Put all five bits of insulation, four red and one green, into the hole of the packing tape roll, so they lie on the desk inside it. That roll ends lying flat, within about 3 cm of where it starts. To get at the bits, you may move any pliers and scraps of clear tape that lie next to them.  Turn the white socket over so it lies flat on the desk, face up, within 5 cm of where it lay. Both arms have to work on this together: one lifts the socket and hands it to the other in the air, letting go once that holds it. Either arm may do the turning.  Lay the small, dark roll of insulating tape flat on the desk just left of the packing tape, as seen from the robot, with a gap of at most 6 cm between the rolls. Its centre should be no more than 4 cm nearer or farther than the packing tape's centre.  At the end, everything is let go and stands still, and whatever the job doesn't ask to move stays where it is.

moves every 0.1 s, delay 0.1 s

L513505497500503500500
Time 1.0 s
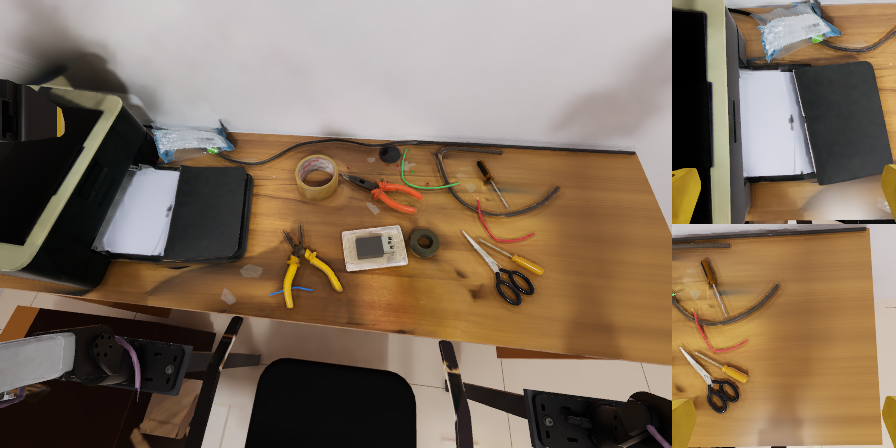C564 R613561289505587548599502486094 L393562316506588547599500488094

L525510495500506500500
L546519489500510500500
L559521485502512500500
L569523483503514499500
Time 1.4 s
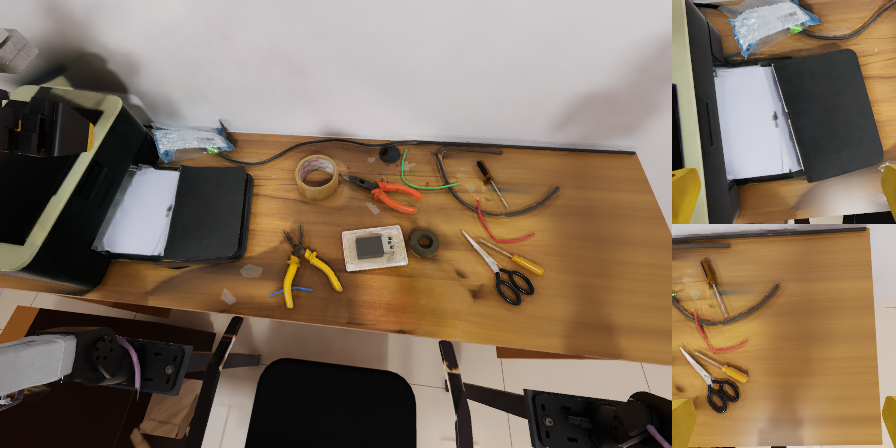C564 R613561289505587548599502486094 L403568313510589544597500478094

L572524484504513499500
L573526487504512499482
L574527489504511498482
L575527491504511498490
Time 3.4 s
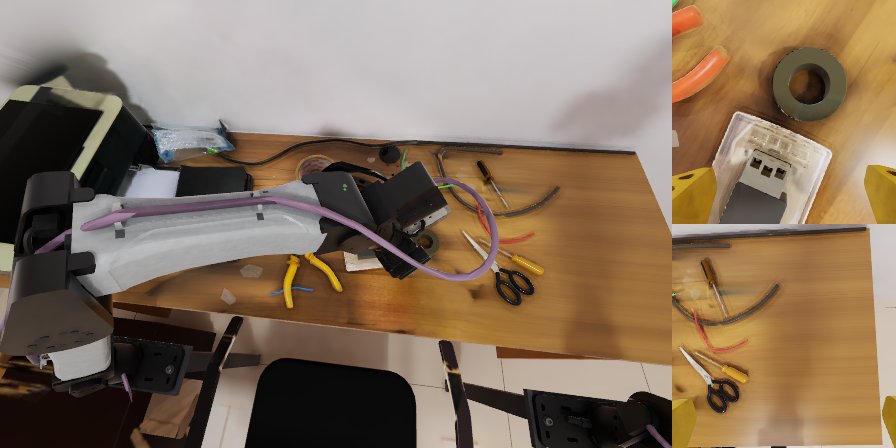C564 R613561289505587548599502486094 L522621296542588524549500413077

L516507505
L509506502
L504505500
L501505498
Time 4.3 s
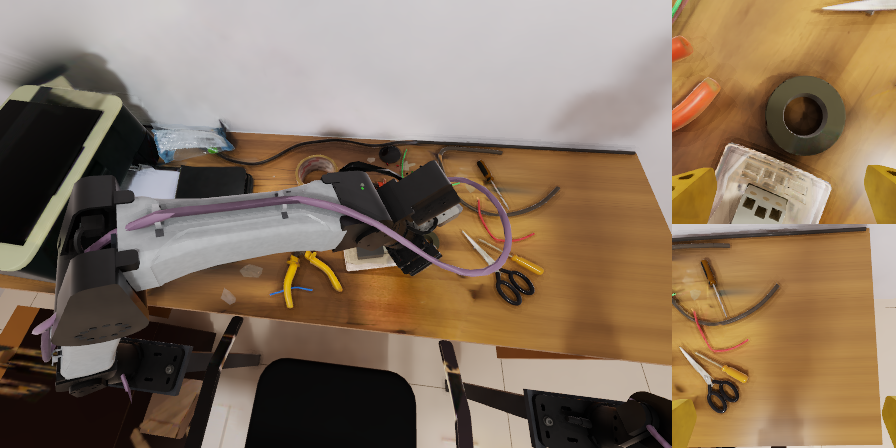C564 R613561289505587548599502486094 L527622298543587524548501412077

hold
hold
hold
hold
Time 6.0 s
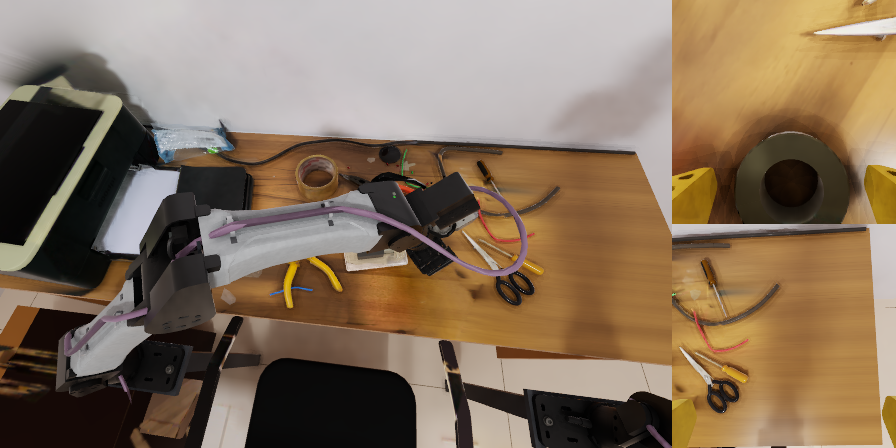C564 R613561289505587548599502486094 L537632300543587523547501411077

L503505501
L503504500
L501503500
L500502499
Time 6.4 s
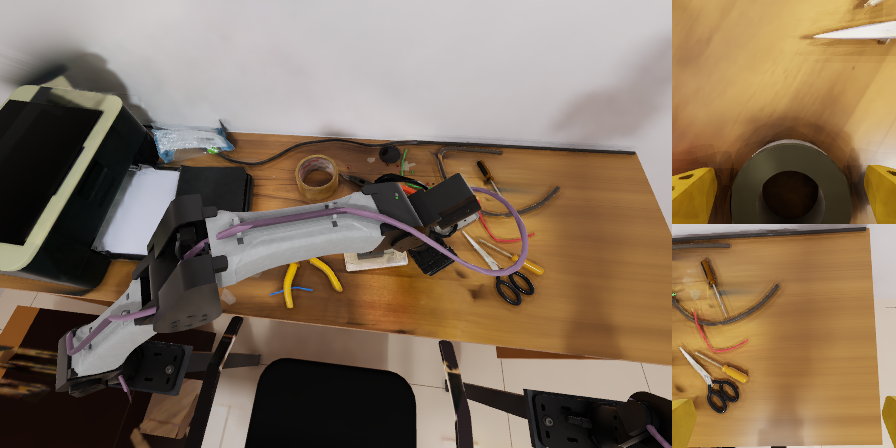C564 R613561289505587548599502486094 L538633300543587523547500411077

hold
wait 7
R489505501499494499500 L500501500500501501463
R477510502497488497500 L500501500500501501463
R459518503495478494500 L494488497500501500481
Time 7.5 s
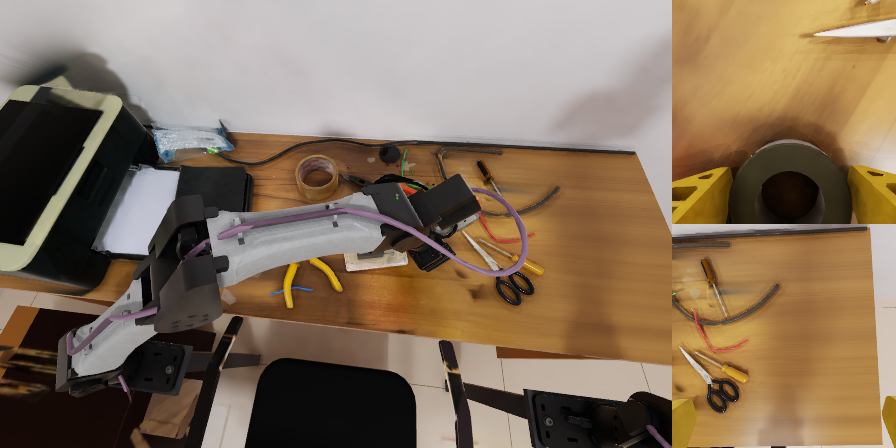C564 R612562289504588548599502488094 L538633300543588523546501411058

R446521503494471492500 L488475494500501500484
R439524503494467490500 L480460491500501500484
R438525503494465490500 L474444490500500500484
R438527504494464489467 L470435496501501498490
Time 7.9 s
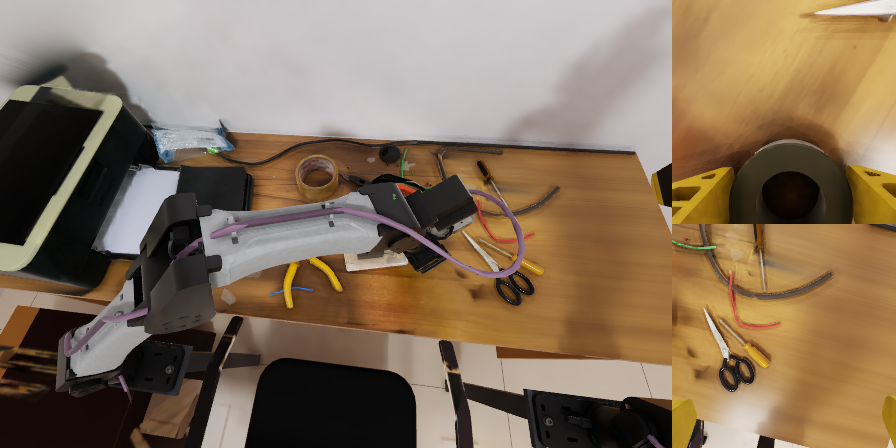C564 R593570291495592540598496521094 L534633298540589521546501411057

R439529506493464489467 L469431503502501496490
R438532508492464489483 L455444518502503495490
R437532508492463489500 L441459532501503496490
R437531507493463489500 L428474548501504497490
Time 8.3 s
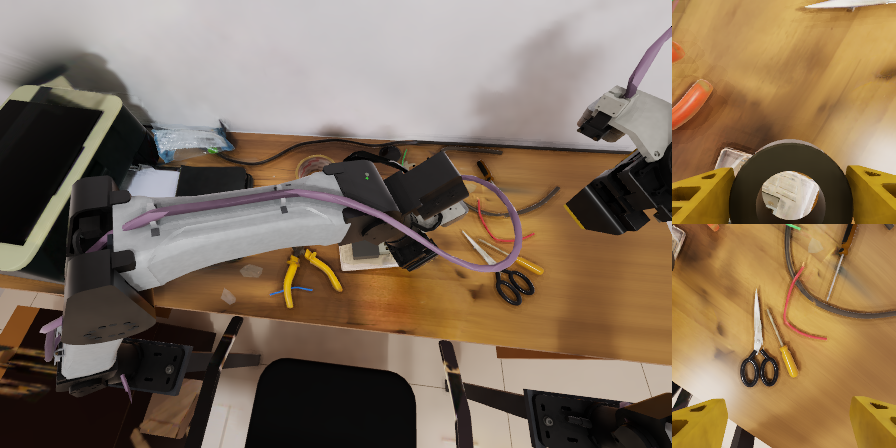C564 R571580292490595528580491559062 L524619297540589519543500410057

R436528507494462490500 L428477556503505496490
R435523508495462491500 L431476555504507494490
R435523508494461491500 L435475549505509493490
R435525506493460490500 L437475547505511492490
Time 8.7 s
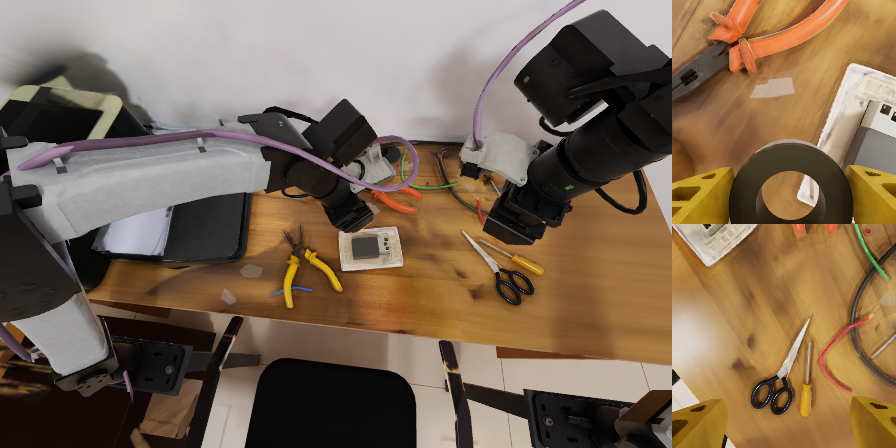C564 R549591295491599515550492586062 L498619315537591517544499410057

R436527503492460490500 L436476546505512492490
R441531499491463490500 L435478545505512493490
R446534496491467490500 L434480543504512494490
R458534492492475491500 L443481533504512495490
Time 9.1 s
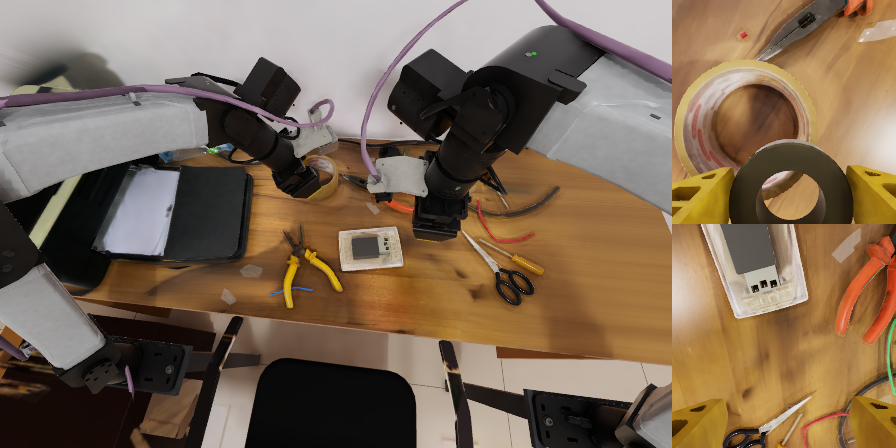C564 R525601299495600507512494599062 L475617333541590516540498409057

R468534490493482493500 L453482524503511496490
R480527489494489494500 L472485515503510496490
R486522491496493496500 L484490510503509496490
R490517493497496497500 L492498503502507496490
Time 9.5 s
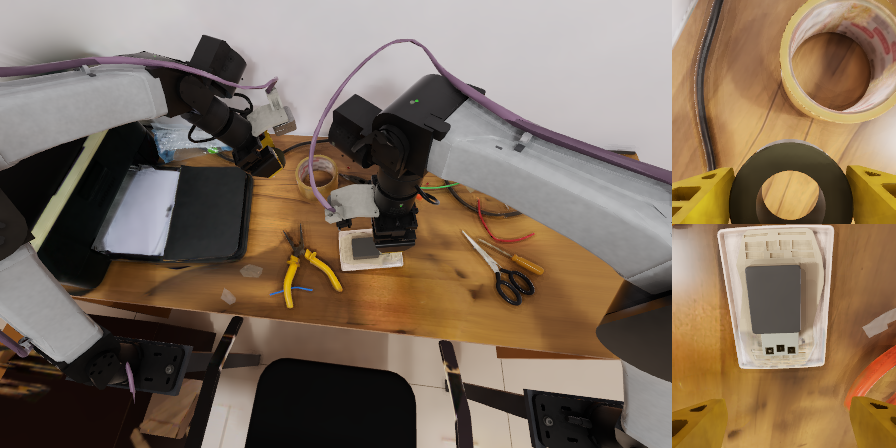C564 R513613298499600501494499600062 L459615342543589516535499406057

R491514494498497498500 L496504501500505497490
R492515494498498498500 L496508501500503497490
R492516495498499498500 L496511501500502497490
R495513495498499498500 L496508500
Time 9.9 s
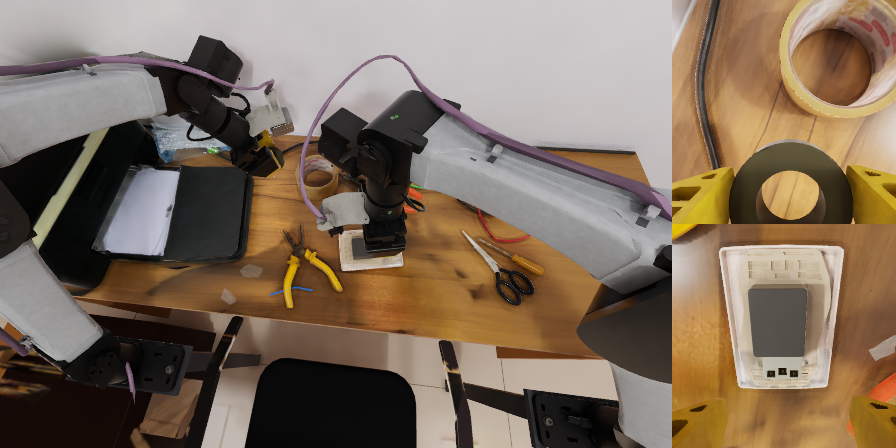C564 R510616298499600501491499600062 L458617343544588514530500405057

R498510495497500497500 L497504500
R501507494497500497500 L498499501
R502506494497500497500 L498498501
R502504494497500497500 L497498500
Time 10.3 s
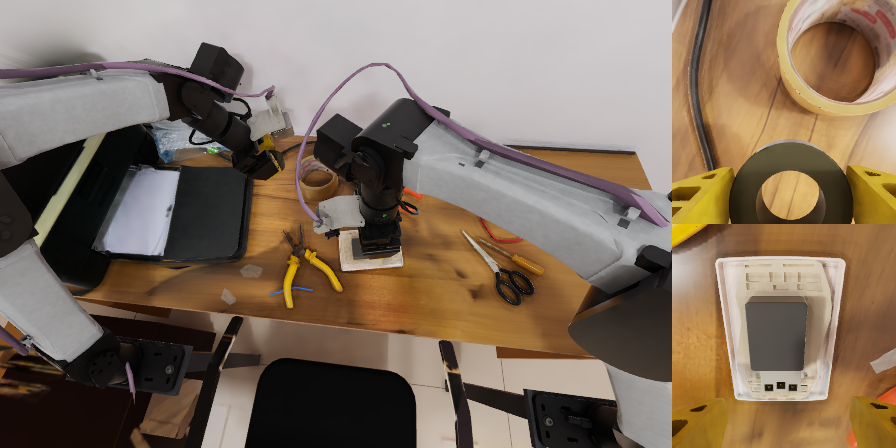C564 R509618298499600501491499600062 L458619343545588514530500405057

R502504494497500497500 L497499500
R502503494497500497500 L497498500
R502502495 L499497500
R502500497 L500496500
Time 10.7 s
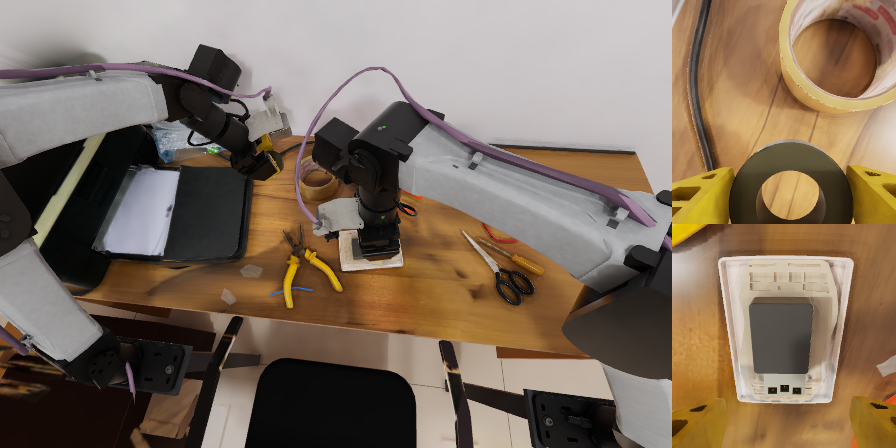C564 R509619297501600500491500600062 L457619343546588513530499405057

R501499499 L501497500
L501496500
L500497500
L500497500
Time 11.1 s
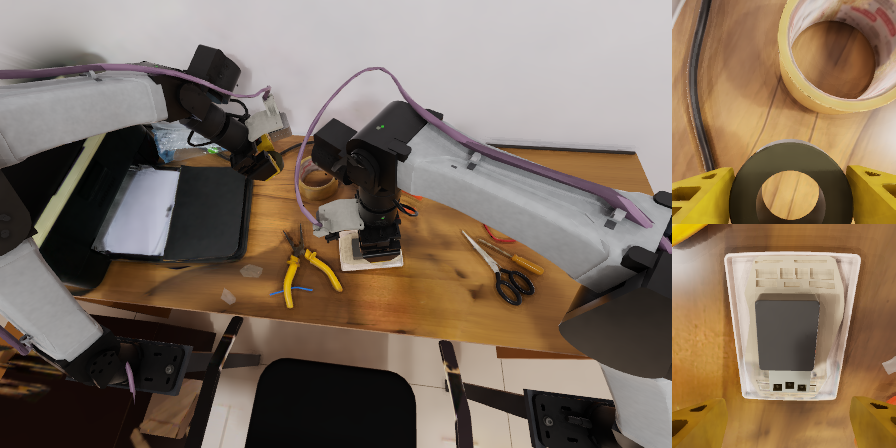C564 R509619296502600499491501600062 L458619343547587513529498404057

L500497500
L500497500
L500497500
L500497500
R495509500501501501500 L499508500
R491519499501502501500 L498518499
R490525499 L498524499
R491529498500502500500 L499524502
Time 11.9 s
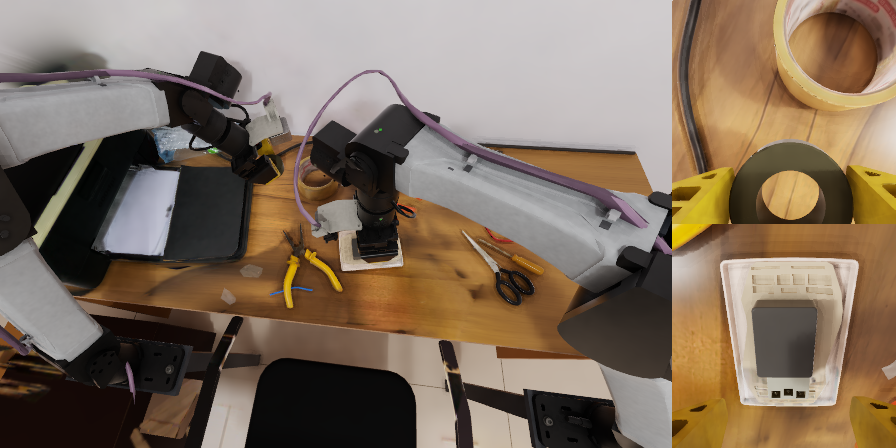C564 R508621296501600499492501600062 L457623342547588512529498404057

R494525499 L500520505
R496521500 L501519506
R497515501 L500519504
R497513500 L500520503
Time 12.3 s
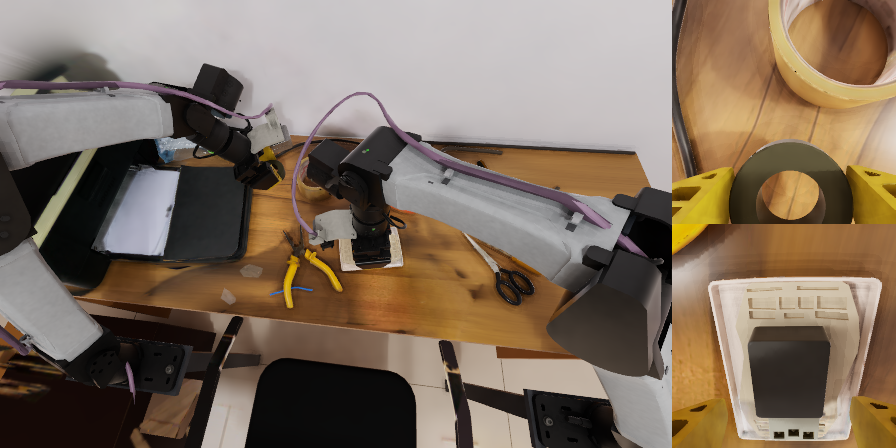C564 R506627296502600499493501600062 L457626342548587515529500404057

R498513500 L499521502
R499513499 L499522501497499502490
R500513498 L498523500497499502490
R500513498 L498523500497499502490
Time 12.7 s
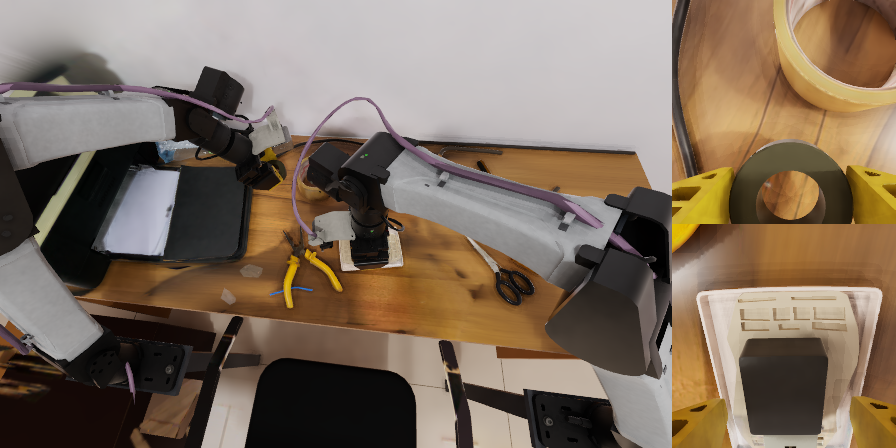C564 R506629296501600500493500600062 L457627343548586516529501404057

R500510498 L498521499497499502490
R500507499 L498519500497499502490
R500506498 L498517500497499502490
R500506498 L498517499497499502490
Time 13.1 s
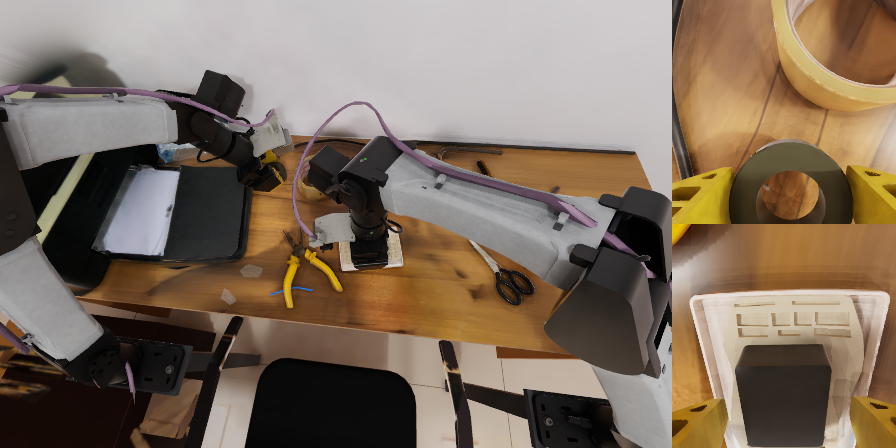C564 R506631296501600500494500600062 L457629343548586516529501404057

R501506498 L498517499496499502490
R501506498 L498517499496499502490
R501505498 L498515499497499502490
R500502499 L498507500
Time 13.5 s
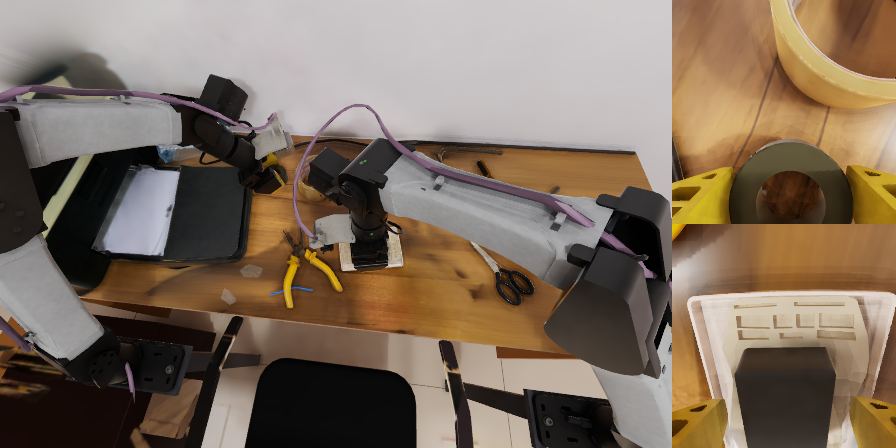C564 R506632296501600499493501600062 L457632342547587514529499404057

hold
L499499502
hold
hold
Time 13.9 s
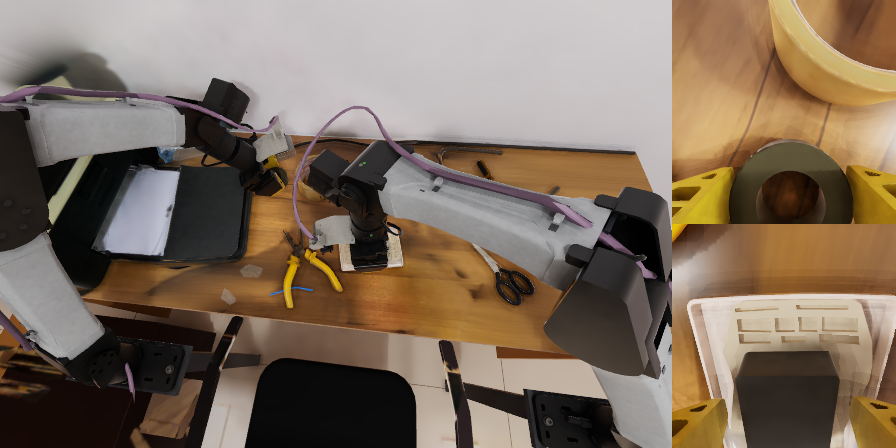C564 R506632296501600499493501600062 L457633342547587513529499404057

R500500500500501500460 L499499501500500500516
R500500500500501500460 L499499501500500500516
R500500500500500500477 L500499501500500500513
R500500500500500500481
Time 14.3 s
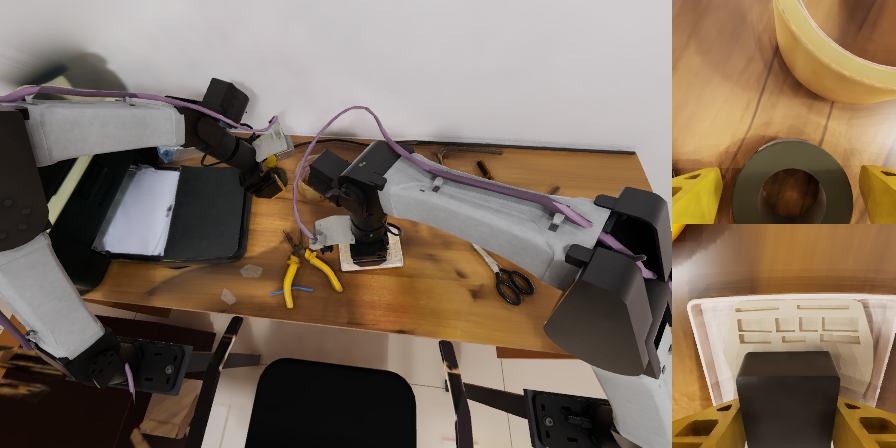C564 R506632296501600499494501600040 L457633342547587514530499405071

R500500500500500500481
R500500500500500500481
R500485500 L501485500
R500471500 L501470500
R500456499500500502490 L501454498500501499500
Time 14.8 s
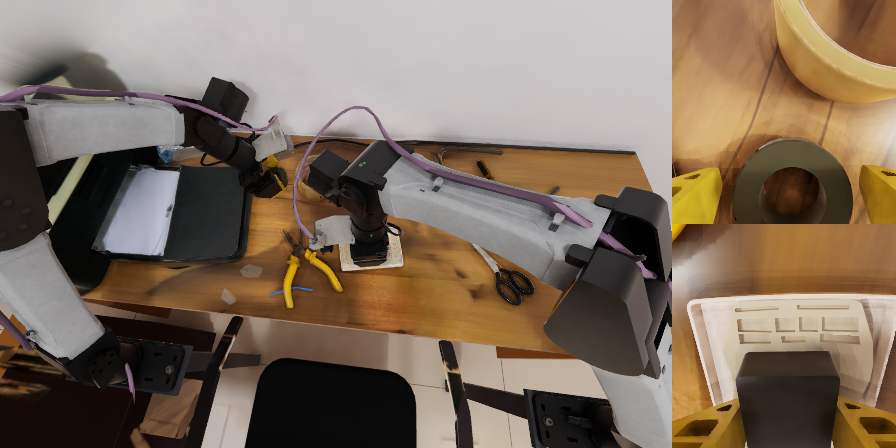C564 R506632296502600499494501600040 L457632342546588513530499405071

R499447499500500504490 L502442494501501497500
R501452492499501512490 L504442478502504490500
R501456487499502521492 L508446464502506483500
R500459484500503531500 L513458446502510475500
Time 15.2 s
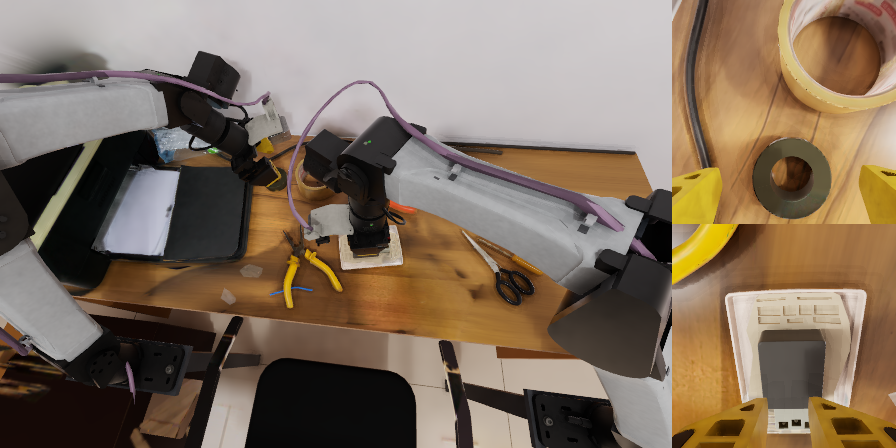C564 R505623294498600498494502600020 L457619341550586514529499404071

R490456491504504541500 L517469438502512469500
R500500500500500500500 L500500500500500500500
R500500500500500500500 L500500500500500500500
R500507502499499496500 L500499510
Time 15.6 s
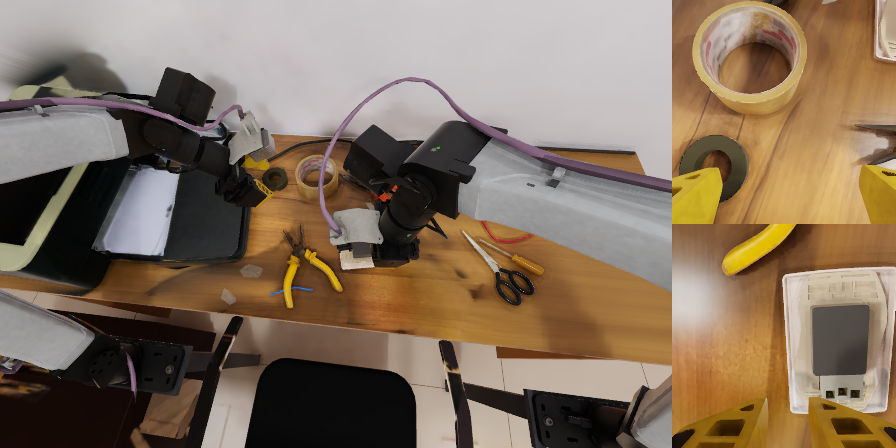C564 R508617289481598496497503600020 L458614329562578511523495403071

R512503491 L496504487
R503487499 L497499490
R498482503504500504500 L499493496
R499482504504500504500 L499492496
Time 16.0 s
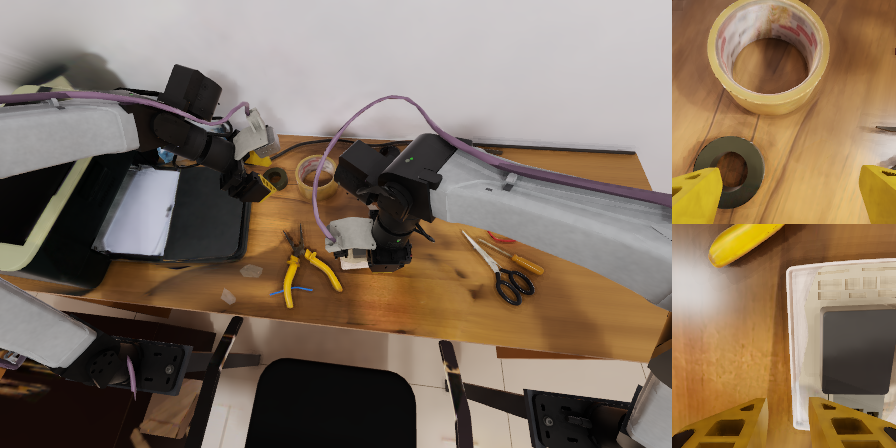C564 R510623287487599492496508600020 L458616330560579510524494403071

R499482504504500504500 L499492496
R499484504503500504500 L499493496
R499490502502500502500 L500496497
R499497501 L500500498
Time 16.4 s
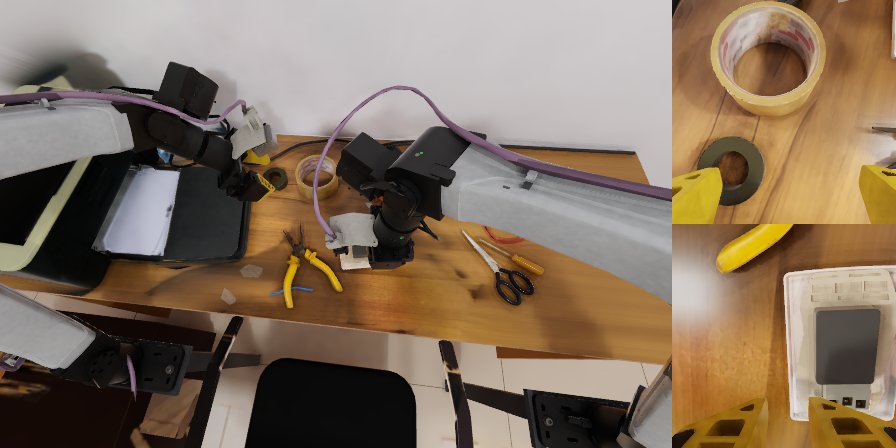C564 R509619288484599494496505600020 L458614330561578512524496403071

L500502498
L500502498
hold
hold
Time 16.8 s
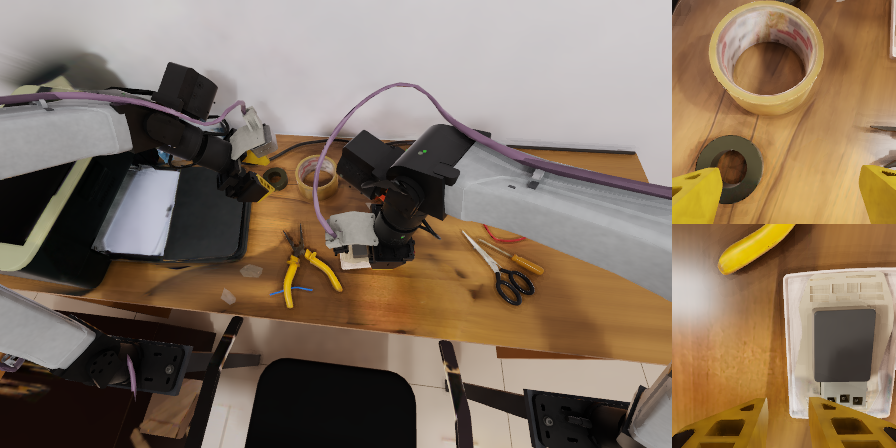C564 R509619288483598495496505600020 L458614329561579511524495403071

hold
hold
R497502508501500496540
R494504515502499492540
R493507518502499489522
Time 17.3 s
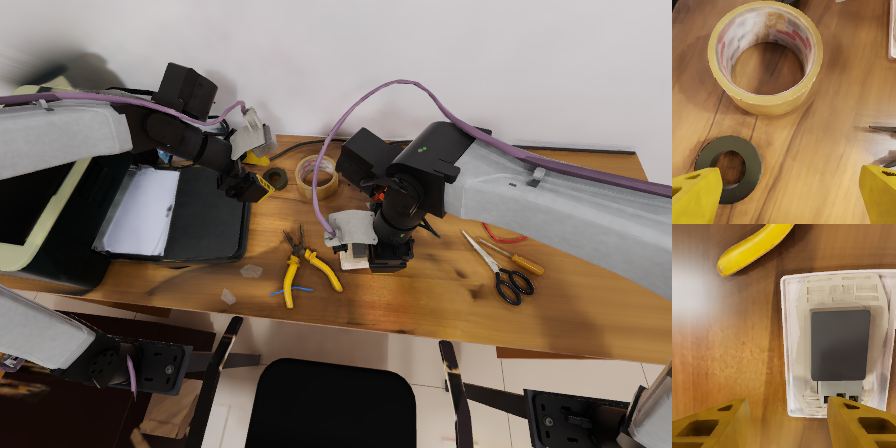C564 R508617289483599496496503600049 L458614329561578511524495403071

R499514515501499486500
R505516507499498486500
R506514504499498487500
R505511503499498488500
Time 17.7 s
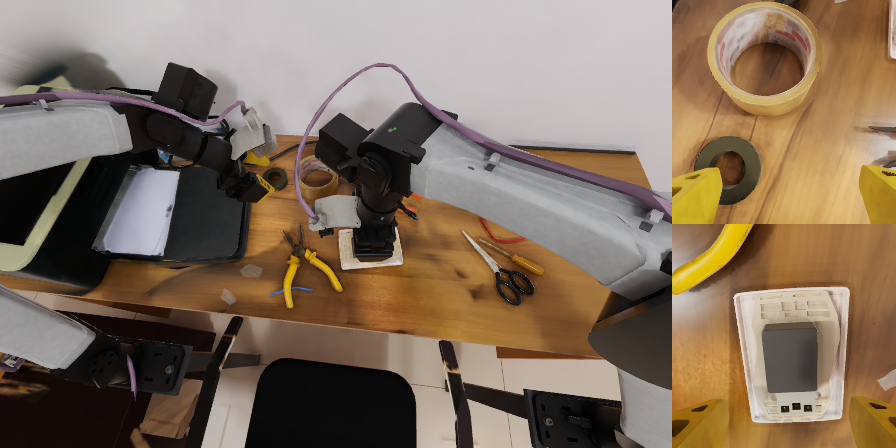C564 R505618296490600500497500600061 L458614329561578511524495403071

R504511503499498489500
R505512500499498490500
R507512496498498492500
R507511494497499493500
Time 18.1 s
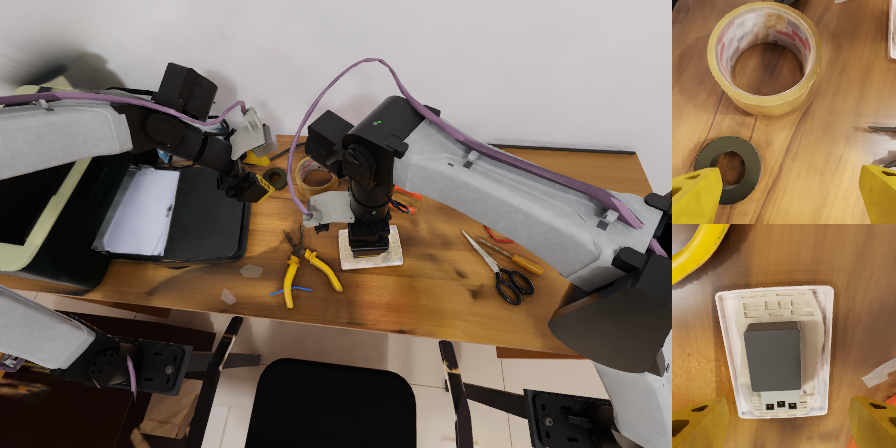C564 R504618299496600501496498600061 L458614329561578511524495403071

R505510495498499495500
R503510496498499496500
R503511496498499496500
R503511496498499496500
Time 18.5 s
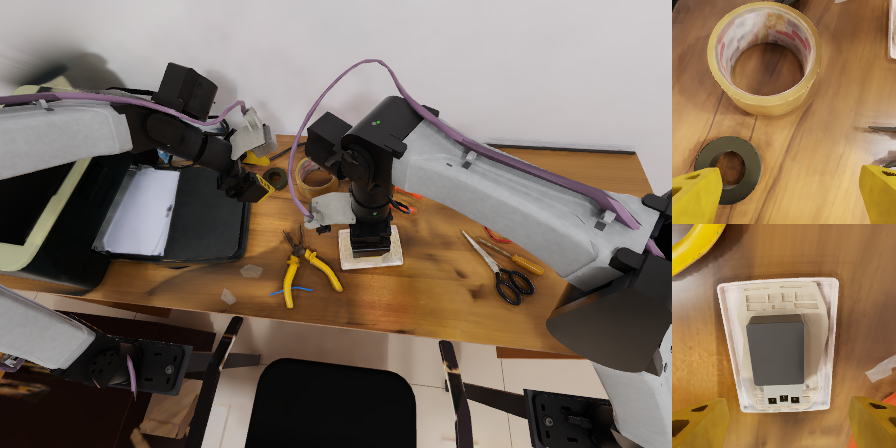C564 R505618298498600501496499600061 L458614329561578511524495403071

R502509497498499497500
R502505498
R501501500
hold
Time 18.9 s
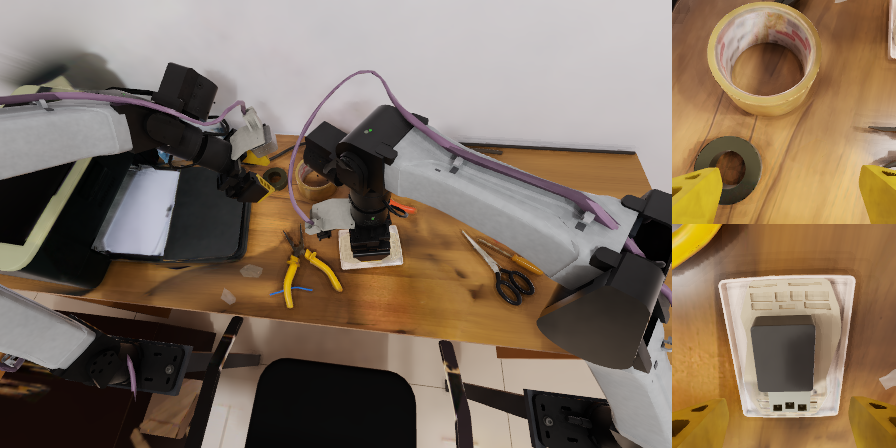C564 R506621297501600499495501600061 L458614329561578511524495403071

hold
R500507499
R500516499500499500500
R500521499
R497518501
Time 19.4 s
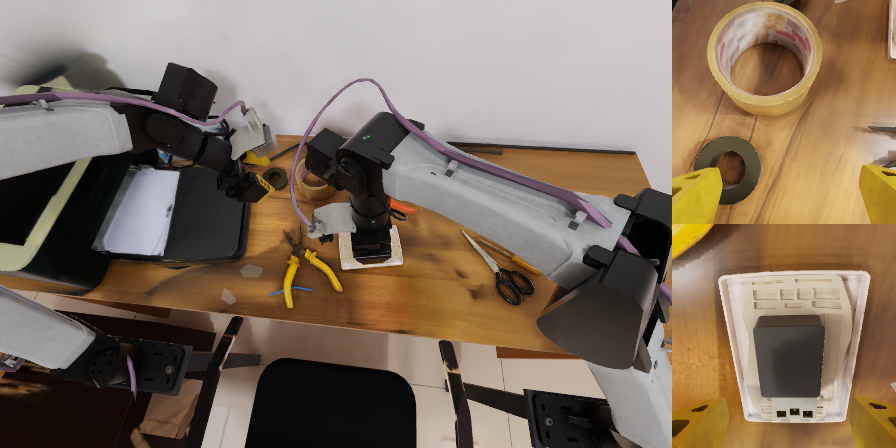C564 R507624296504600497494503600061 L458614329561578511524495403071

R494511503503499503500
R493508504504500504500
R494505504503500503500
R494503504503500503500
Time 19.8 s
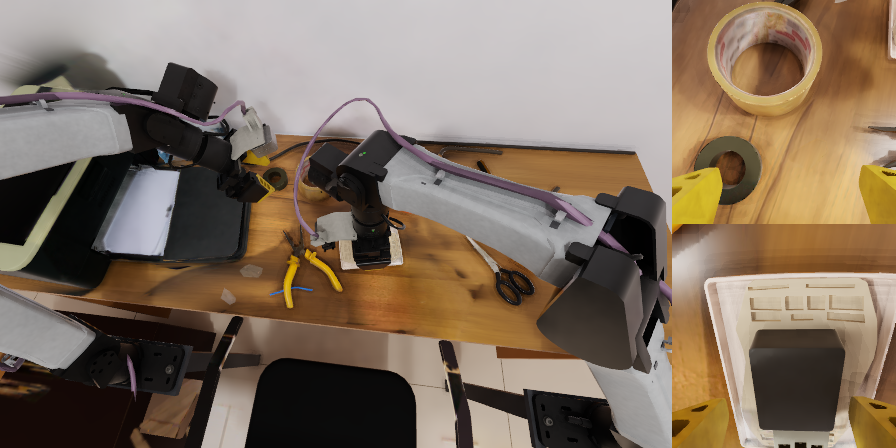C564 R507630296504600497494504600061 L458614329561578511524495403071

R494500504503500503500
R495502503502500503500
R497503501
R497503501
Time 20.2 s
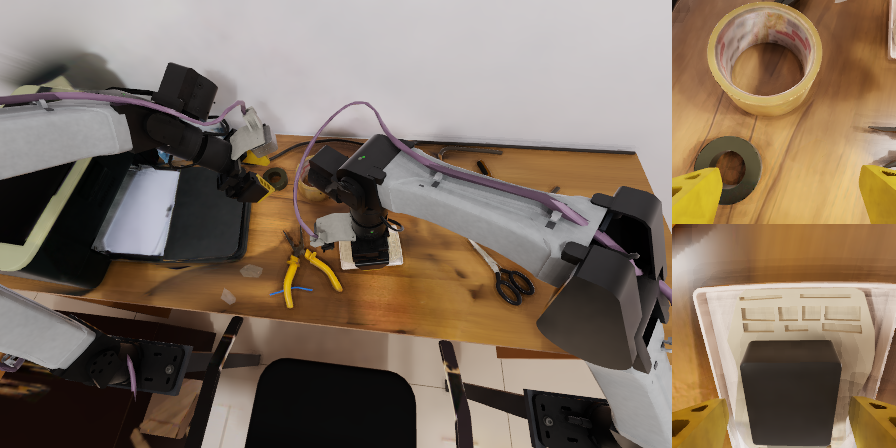C564 R507632296503600498493502600061 L458614329561578511524495403071

R497501501
R496499502
R497499501
R497498501
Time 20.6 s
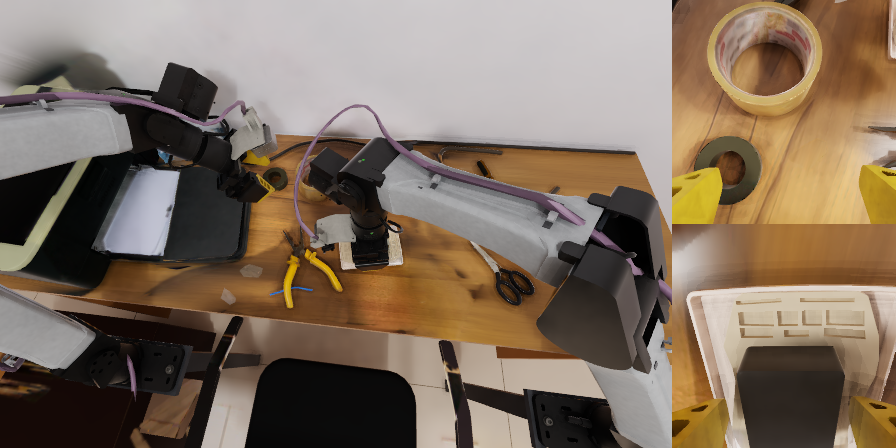C564 R507633297503600498493502600061 L458614329561578511524495403071

R498498501
R498498501
R498498500
R498497500
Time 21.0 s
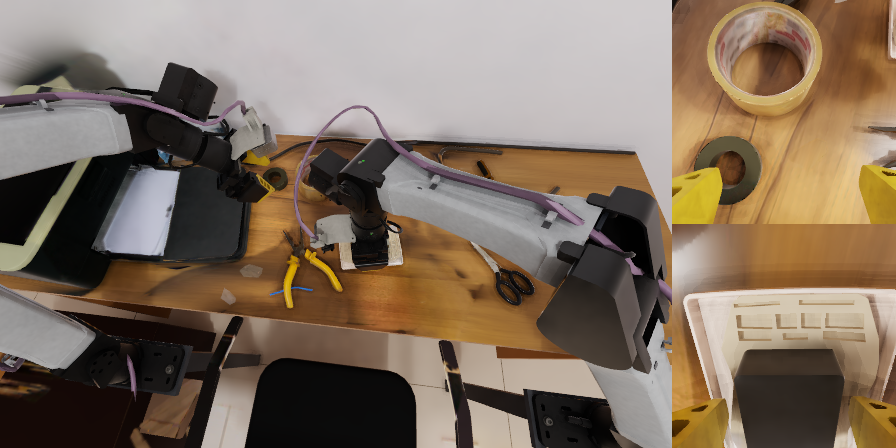C564 R506633297503600498493502600061 L458614329561578511524495403071

R498496501
R498496501
R498496500
R498496500
R499496500
